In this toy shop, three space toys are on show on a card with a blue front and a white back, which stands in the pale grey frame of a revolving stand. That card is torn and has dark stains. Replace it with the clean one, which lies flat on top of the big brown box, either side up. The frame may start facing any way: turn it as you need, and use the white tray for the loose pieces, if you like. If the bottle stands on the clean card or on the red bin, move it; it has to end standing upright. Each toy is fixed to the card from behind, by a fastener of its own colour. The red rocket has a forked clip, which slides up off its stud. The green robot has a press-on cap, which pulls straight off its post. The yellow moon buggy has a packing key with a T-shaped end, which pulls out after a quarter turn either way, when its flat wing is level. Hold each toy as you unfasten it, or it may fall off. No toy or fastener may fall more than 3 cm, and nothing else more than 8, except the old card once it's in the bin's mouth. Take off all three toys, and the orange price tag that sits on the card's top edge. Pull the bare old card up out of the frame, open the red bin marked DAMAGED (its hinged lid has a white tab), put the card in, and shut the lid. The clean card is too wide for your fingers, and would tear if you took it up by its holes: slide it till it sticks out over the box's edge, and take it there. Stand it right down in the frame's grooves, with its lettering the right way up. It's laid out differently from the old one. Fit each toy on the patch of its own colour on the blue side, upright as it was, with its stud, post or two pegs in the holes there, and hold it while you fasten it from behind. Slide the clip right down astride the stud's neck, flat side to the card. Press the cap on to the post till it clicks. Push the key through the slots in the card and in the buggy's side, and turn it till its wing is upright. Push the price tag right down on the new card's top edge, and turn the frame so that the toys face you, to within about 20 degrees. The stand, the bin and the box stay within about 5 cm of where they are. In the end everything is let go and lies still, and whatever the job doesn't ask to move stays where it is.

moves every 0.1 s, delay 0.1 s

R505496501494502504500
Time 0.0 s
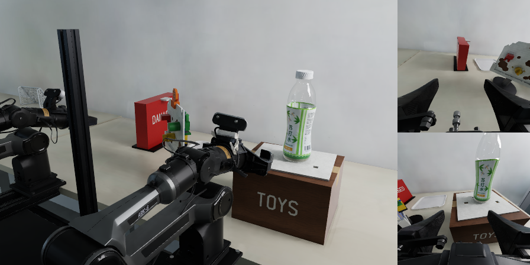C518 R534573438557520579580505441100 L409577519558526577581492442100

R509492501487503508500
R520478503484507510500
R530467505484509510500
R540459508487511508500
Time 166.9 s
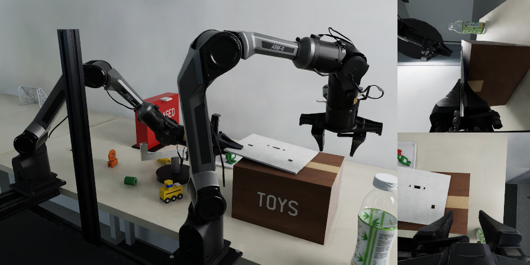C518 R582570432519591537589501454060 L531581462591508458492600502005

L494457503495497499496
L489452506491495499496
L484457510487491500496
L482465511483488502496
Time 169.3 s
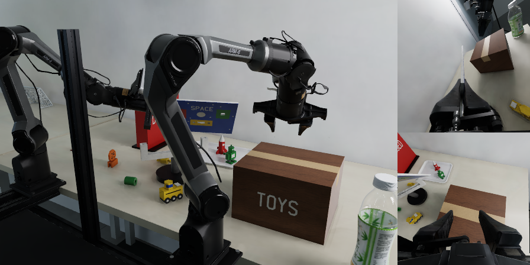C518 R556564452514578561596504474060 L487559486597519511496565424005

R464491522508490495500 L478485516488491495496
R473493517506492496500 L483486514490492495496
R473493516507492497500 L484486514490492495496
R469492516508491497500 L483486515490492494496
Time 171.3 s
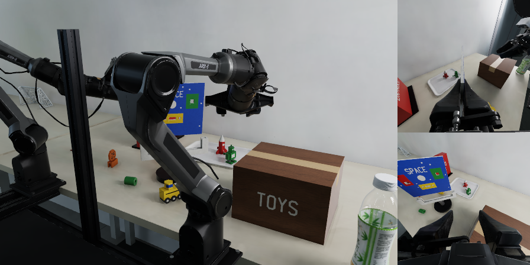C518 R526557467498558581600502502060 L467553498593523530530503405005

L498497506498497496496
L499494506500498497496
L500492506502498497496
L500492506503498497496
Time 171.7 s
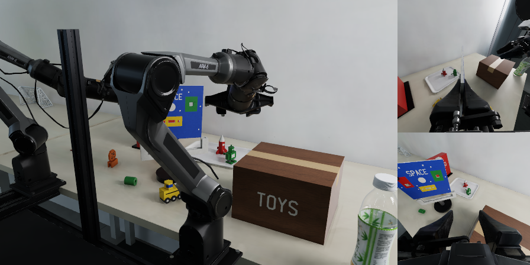C518 R526557467498558581600502502060 L466555498592524530531498405005

L500492505503498497496
L500492505503498497496
L500493505502498498496
L500495504
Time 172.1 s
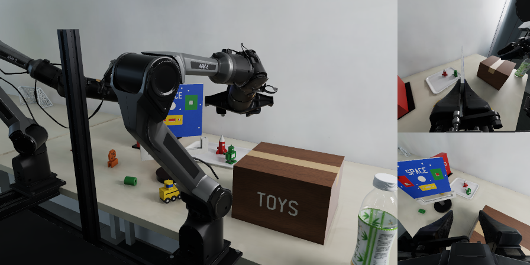C518 R526557467498558581600502502060 L466554499592522531532499405005

L500496502
L500496502
L500497501
L501498500
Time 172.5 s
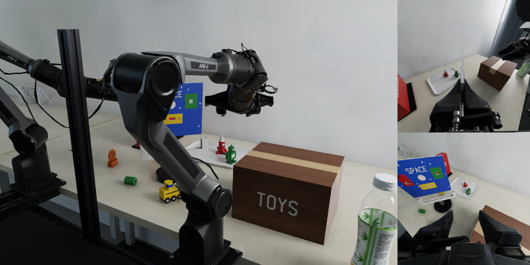C518 R526557467498558581600502502060 L466554499592522532533500406005

L501498500
L501498500
hold
hold
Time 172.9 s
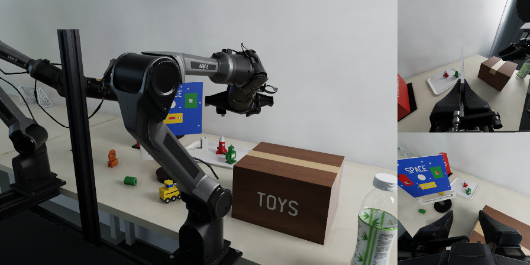C518 R526557467498558581600502502060 L466554499592522532533500406005

hold
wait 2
L503501500500501501496
L505502501499501502496
L508503501498502503496
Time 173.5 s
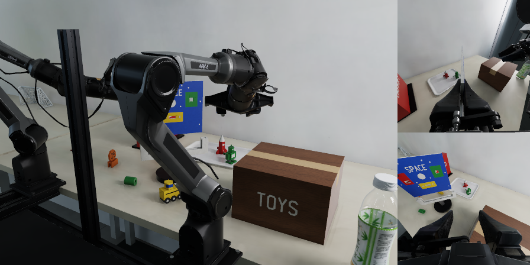C518 R526557467498558581600502502060 L466553500592521533533499406005

L508506499498503504496
L506507498498502504496
L503507497499502503496
L501506498
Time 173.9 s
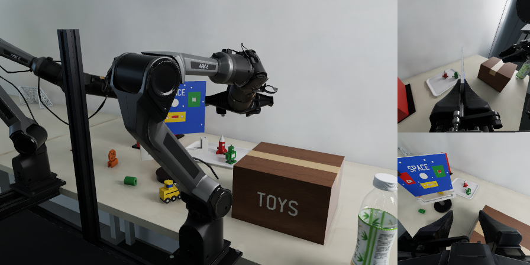C518 R526557467498558581600502502060 L468552500592523531532499405005

L501506498
L501506498
L500506498
L500504499
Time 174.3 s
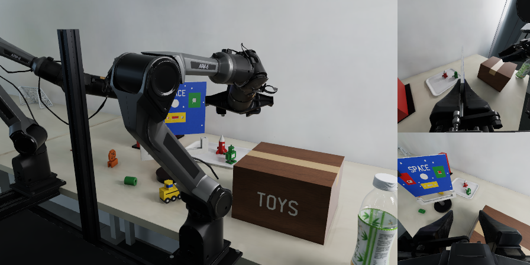C518 R526557467498558581600502502060 L469553500592523531532499405005

L500503499
L500502500
hold
hold
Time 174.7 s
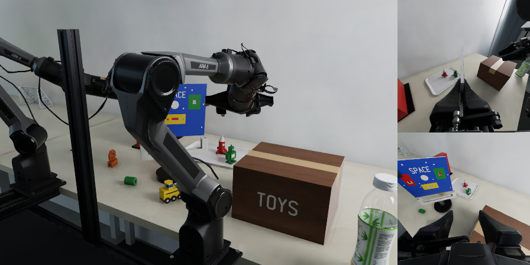C518 R526557467498558581600502502060 L469554500592524530531499405005

hold
L500502499500500501496
L500504499500500502496
L500503499
L500502500
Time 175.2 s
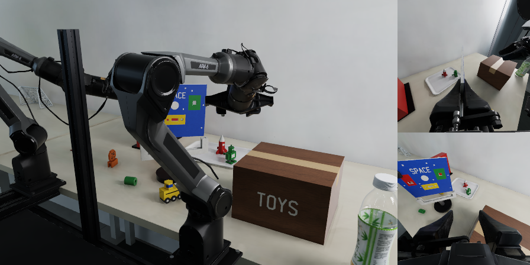C518 R526557467498558581600502502060 L469554500592525530531499405005

L500503500
L500505499
L500507499
L500509500
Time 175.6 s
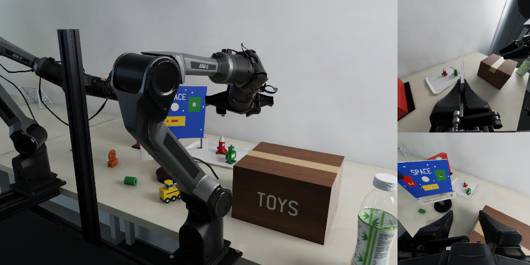C518 R526557467498558581600502502060 L469555500592526530531499405005

L501508501
L503507502500500500496
L501507501500499499496
L499508500501499498496
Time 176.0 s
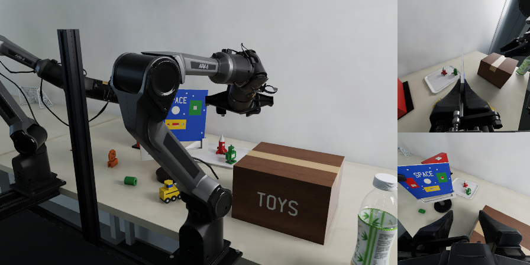C518 R526557467498558581600502502060 L469558500592527530531499405005

L497508500501499497496
L496507499502500496496
L496506499502500496496
L497507499501500497496
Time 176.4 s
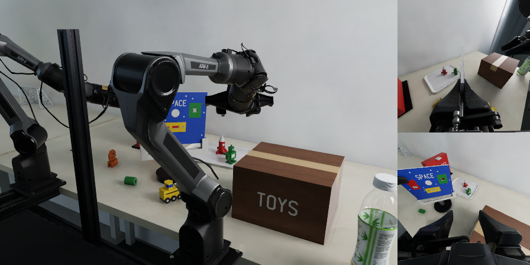C518 R526557467498558581600502502060 L469560500592525530532499405005

L498508500
L498508500
L498508500
L499508500
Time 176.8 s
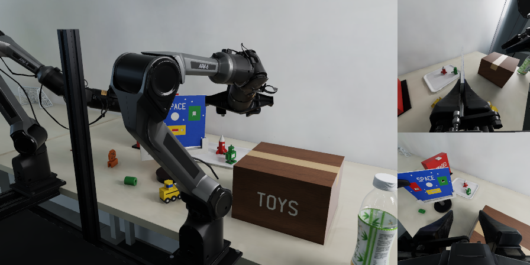C518 R526557467498558581600502502060 L468563500592524530531499405005

L499508500501500498496
L499505500
L498505499
L498505500
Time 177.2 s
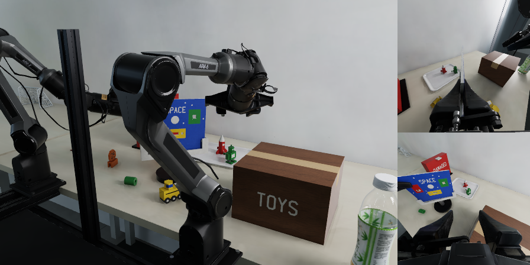C518 R526557467498558581600502502060 L468566500592524530531499405005

L498507500
L498508499501500498496
L498508499
L498509499
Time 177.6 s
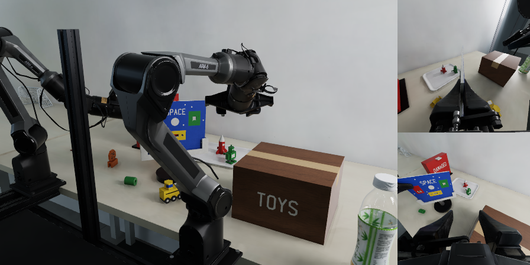C518 R526557467498558581600502502060 L468568500593522530531499405005

L500500500
L500500500
hold
hold
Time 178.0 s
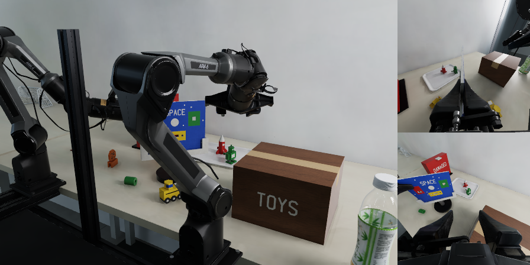C518 R526557467498558581600502502060 L468568500593521530531499405005

R500500500500500500460 L499500499500500500540
R500500500500500500460 L498500499500500500540
R500500500500500500462 L498499499500500500529
R500500500500500500481 L499499499500500500509
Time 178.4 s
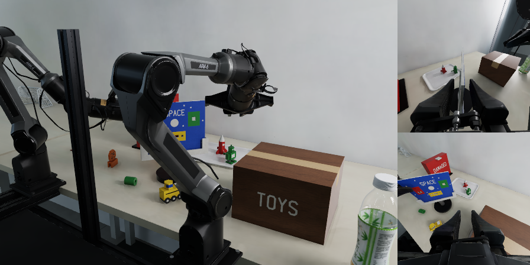C518 R526557467498558581600502502026 L468569500593521530531499405035

R492504513499496501495 L488493496
R485508525498491502500 L477486493
R483509533498490502500 L470483491
R483510536498490502500 L472489493504501500500
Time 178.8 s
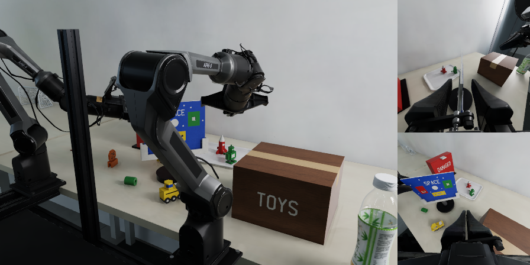C518 R521558471492559580600502509003 L464565498593520530531498405043

R482510537498490502500 L477493495507503499500
R481510536498491501500 L482495496509504498500
R481510537498492500500 L485494498512504496500
R480511537499492499500 L487493500515504495500
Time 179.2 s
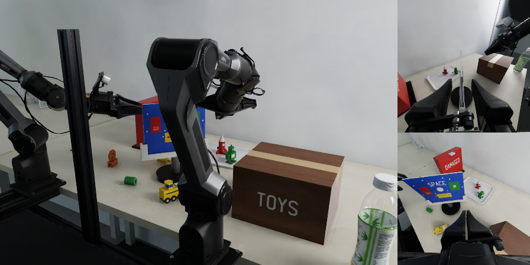C518 R514563482480562576598506521003 L458562496594517528528504404043

R481510537499493499500 L488491503516503494500
R481509538500495498500 L489488507516502493500
R481507540501496498500 L490487510515501493500
R483506540502497498500 L490487510514501493500
